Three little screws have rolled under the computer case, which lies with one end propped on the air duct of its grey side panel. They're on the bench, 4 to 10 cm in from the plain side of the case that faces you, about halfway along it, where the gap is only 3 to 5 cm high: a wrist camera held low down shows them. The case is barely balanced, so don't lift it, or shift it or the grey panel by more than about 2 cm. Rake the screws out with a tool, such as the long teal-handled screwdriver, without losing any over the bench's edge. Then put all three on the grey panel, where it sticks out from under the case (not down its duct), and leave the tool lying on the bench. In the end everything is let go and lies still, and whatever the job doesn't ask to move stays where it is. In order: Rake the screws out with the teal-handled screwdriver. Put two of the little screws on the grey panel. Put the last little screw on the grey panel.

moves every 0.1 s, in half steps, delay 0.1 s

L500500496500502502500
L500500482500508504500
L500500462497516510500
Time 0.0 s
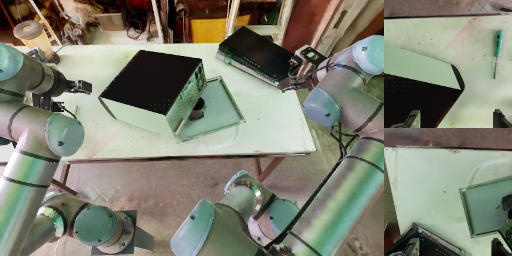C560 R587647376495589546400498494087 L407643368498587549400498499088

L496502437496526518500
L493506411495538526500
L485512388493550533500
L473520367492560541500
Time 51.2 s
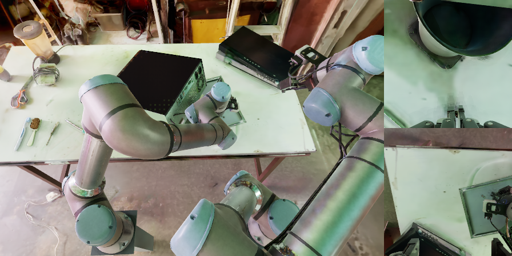C560 R587647376495589546400498494087 L532744408504597524544477587006

L500500500500502500540
L500496500500500500540
L500492498500500500540
L506476497500500500540
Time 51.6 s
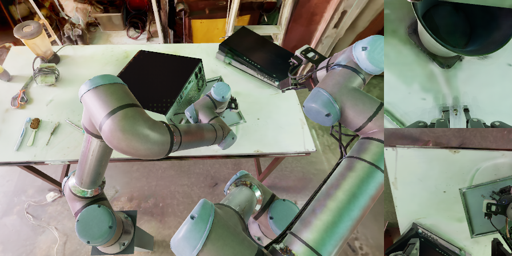C560 R587647376495589546400498494087 L532743408504597524544477587032

L510460497500500500530
L525430494500500500516
L539408492500500500516
L553386489500500500506
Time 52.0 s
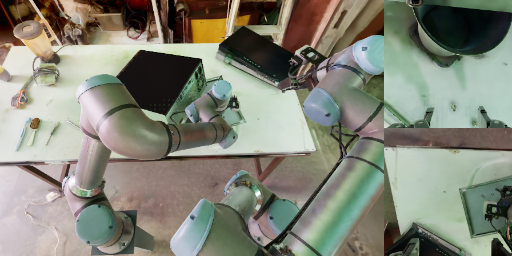C560 R587647376495589546400498494087 L533738408504597523544478587061

L564372486
L564374484
L562380484
L550404487
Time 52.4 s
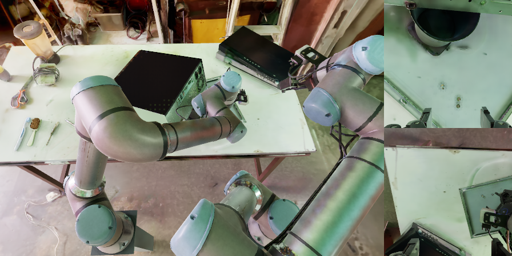C560 R587647376495589546400498494087 L540724407503597523544478587062

L539424490
L525450494
L517468496
L508480497
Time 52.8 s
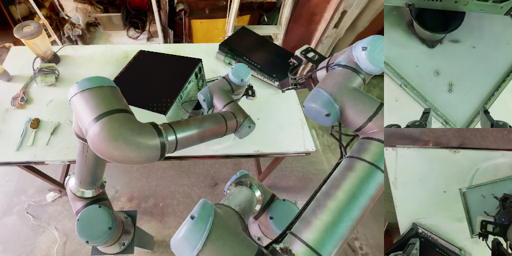C560 R587647376495589546400498494087 L545716405503597523544478587062

L506488499
L504492498
L502494500
L502494500
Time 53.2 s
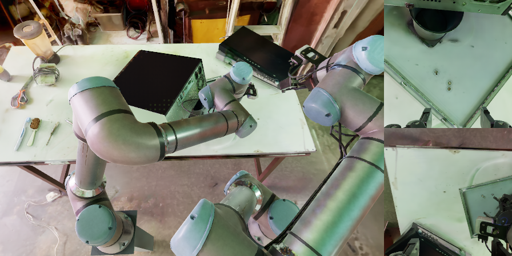C560 R587647376495589546400498494087 L545715405503597523544478587062

L500496500
hold
hold
hold
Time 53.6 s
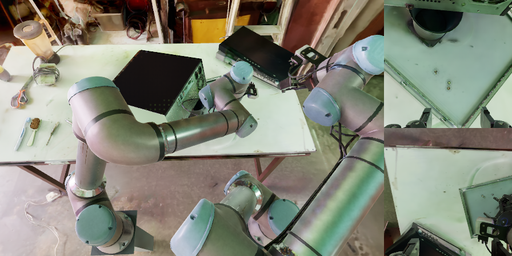C560 R587647376495589546400498494087 L545715405504597523544477587062

hold
hold
hold
hold
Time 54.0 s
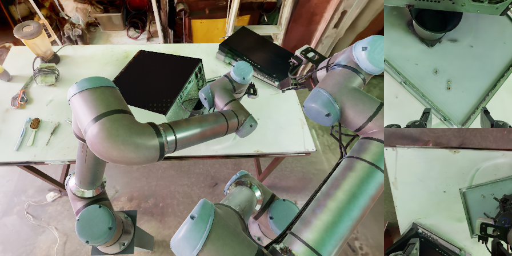C560 R587647376495589546400498494087 L545715405504597523544477587062

hold
hold
hold
hold
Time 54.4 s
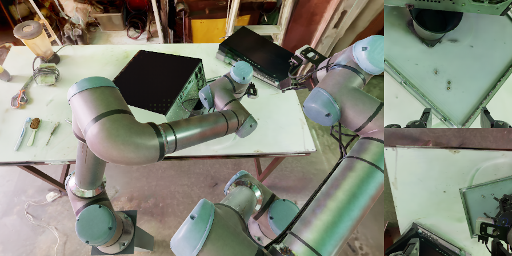C560 R587647376495589546400498494087 L545715405504597523544477587062

hold
hold
hold
hold
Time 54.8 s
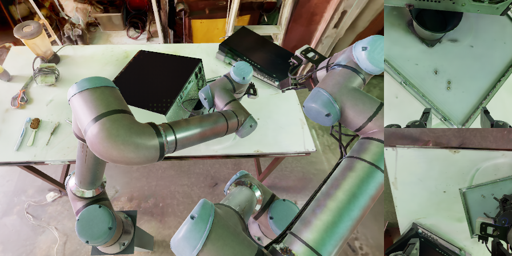C560 R587647376495589546400498494087 L545715405504597523544477587062

done
